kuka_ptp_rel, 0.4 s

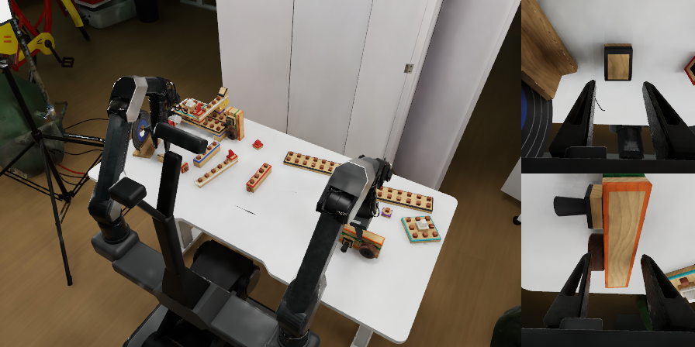R joints -4 122 -91 60 -8 -94, 342 -377 84, 0 -13 -99, 100 2 0, 48. L joints 12 132 -102 71 2 9, 334 407 64, -17 -1 -99, 5 -100 1, 49. Camera -457 -517 1042, 61 38 -69, 53 -85 0

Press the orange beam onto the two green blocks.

R: PTP_REL {A1 -0.20, A2 0.24, A3 -0.60, A4 0.37, A5 0.04, A6 -0.02}
R: GRIP(48.0)
L: GRIP(50.2)
